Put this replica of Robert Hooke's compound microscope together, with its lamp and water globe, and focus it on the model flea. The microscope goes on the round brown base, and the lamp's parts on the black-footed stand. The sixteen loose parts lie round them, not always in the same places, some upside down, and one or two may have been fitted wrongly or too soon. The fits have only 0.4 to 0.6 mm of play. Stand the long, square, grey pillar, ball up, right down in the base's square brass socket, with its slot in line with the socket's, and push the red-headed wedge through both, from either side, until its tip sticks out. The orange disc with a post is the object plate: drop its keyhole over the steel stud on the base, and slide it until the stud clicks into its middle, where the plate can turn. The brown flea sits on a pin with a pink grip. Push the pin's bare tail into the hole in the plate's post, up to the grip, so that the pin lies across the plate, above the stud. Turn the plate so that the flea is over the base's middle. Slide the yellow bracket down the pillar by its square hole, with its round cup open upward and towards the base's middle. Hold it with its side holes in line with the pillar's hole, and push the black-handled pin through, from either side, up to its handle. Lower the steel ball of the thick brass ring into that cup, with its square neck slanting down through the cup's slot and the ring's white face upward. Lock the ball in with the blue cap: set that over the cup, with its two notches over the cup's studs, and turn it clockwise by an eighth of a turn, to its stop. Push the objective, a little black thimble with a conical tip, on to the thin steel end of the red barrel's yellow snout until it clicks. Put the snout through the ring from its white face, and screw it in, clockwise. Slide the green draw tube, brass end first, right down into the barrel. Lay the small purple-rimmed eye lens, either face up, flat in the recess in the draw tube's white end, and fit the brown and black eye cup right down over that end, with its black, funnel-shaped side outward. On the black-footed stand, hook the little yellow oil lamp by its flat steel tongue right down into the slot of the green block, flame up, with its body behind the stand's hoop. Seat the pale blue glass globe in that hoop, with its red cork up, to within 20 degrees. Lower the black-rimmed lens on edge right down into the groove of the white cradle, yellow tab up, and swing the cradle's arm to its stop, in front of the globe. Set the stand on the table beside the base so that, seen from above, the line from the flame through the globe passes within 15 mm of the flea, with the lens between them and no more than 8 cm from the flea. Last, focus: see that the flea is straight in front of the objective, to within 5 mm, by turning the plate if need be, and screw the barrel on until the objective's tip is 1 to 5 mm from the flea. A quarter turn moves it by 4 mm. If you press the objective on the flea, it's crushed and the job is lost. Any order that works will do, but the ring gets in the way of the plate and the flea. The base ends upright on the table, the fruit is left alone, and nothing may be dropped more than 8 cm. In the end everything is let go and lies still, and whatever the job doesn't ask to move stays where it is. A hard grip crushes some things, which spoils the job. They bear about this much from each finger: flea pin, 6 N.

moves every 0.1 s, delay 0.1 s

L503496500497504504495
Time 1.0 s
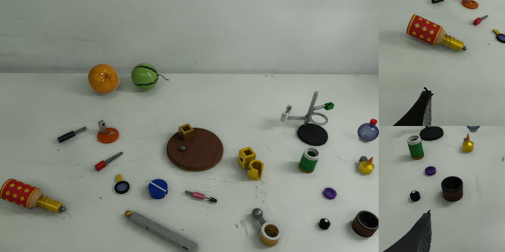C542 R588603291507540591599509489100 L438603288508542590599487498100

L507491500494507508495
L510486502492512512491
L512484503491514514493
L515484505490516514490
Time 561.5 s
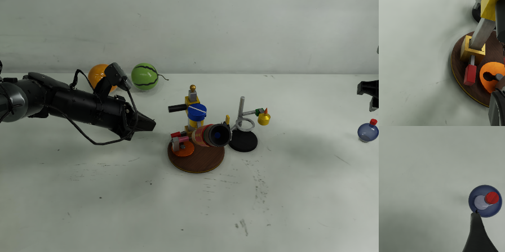C542 R603603378512584553597501477030 L484613374579555528541486410000

R508509495495503501500
R505509496496502501500
R504509496496501501500
R504509496496501501500
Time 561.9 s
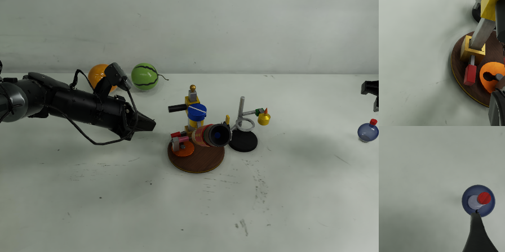C542 R605603378513585552597500476030 L484613374579555528541486410000

R504508496496501501500
R503508496496501501500
R502507496497501501500
R501505498
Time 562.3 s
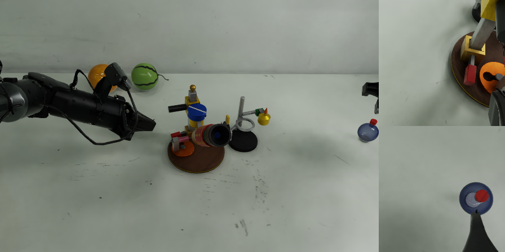C542 R606604377513586550597500475030 L484613374579555528541486410000

R501502499
hold
hold
hold
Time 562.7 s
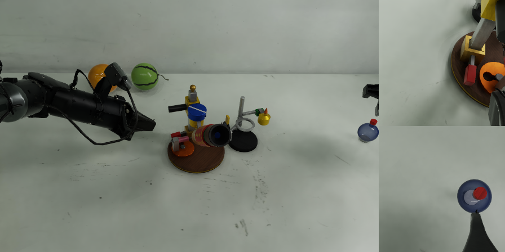C542 R606605377513586549597500475030 L484613374579555528541486410000

hold
R500508505
R501516510
R503522513
R503521515
R503514514
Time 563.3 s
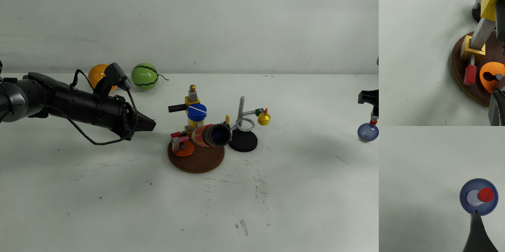C542 R606612379512588546597500475030 L484613374579555528541486410000

R503509513503500500500
R503506512503500500500
R503505511503500500500
R502505510
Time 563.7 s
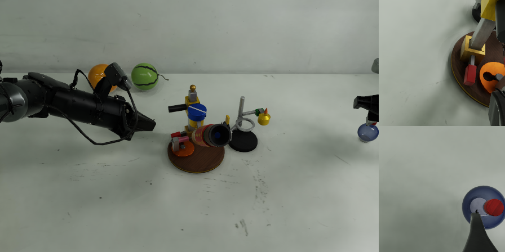C542 R607616381512588546597500475030 L484613374579555528541486410000

R502503509
R501503509
R502503509
R502503509
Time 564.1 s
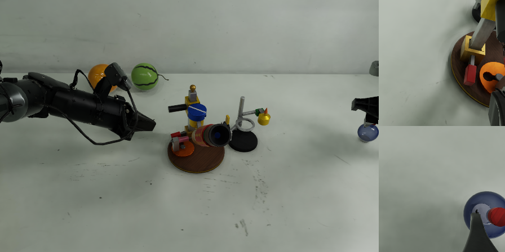C542 R607619383512588547597500475030 L484613374579555528541486410000

R501502507
R501499505
R501497505
R501497504
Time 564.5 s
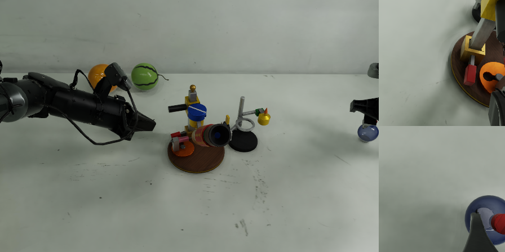C542 R608620383512588547597500475030 L484613374579555528541486410000

R501497504
R501497504
R500497503
R500498502
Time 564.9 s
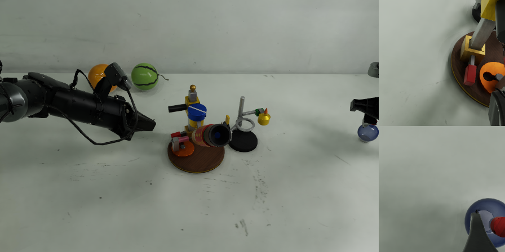C542 R608620384512587548597501475030 L484613374579555528541486410000

hold
hold
R500499500500500500470
R500499500500500500470
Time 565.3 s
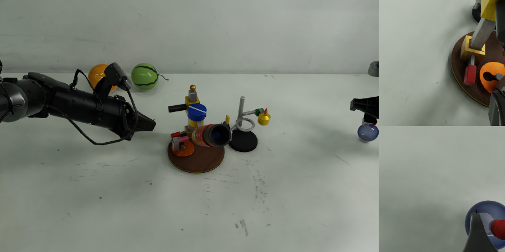C542 R608619384512587548597501475017 L484613374579555528541486410000

R500499500500500500484
R500500500500500500488
R500500500500500500488
R500499500500500500488
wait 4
R498491500
R496483500
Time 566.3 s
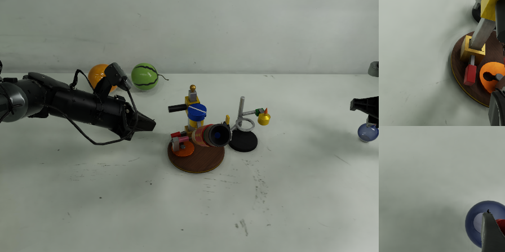C542 R608619384512587548597501475013 L484613374579555528541486410000

R483478497500496500490
R470474494501493500490
R473478496501493500490
R465484494500492500490
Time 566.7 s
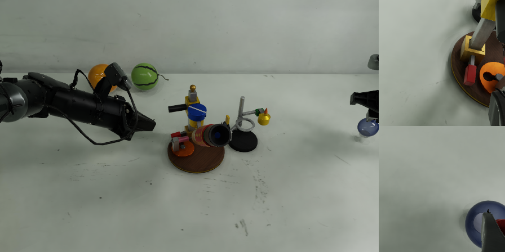C542 R605614384511587549597501478013 L484613374579555528541486410000

R461490491499491500490
R455491488499489500490
R465492491500491500490
R465491491500491500490
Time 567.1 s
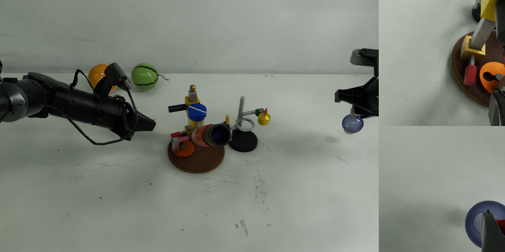C542 R593611382506587549599501487013 L484613374579555528541486410000

R463490491500491500490
R457489490500490500490
R465491491500492500490
R464492490500491500490
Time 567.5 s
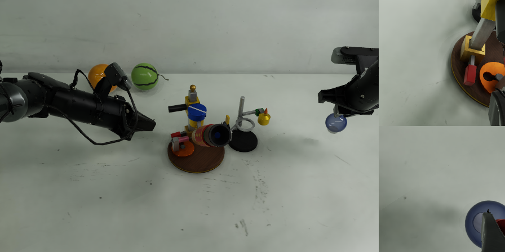C542 R582608380501587550600501497013 L484613374579555528541486410000

R463492489500491500490
R458490488500489499490
R466492490500492500490
R465491490500492500490
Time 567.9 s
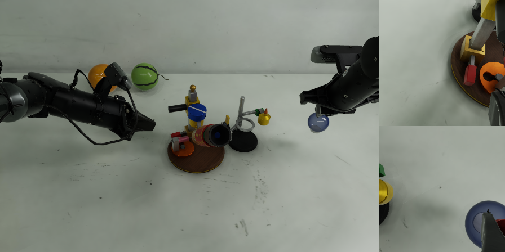C542 R571606378497586550600500506013 L484613374579555528541486410000

R462492490499491500490
R458491489499490500490
R453490492500489500490
R451488496501489500490
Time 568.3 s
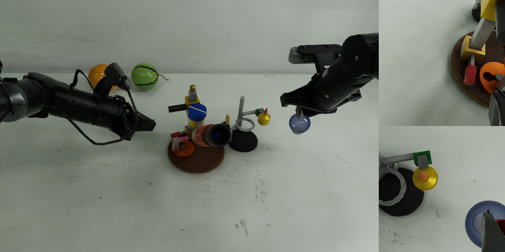C542 R560605375492587549599500515013 L484613374579555528541486410000

R457489498501491500490
R460494501500492500490
R465498503499494500490
R469499504499495500490
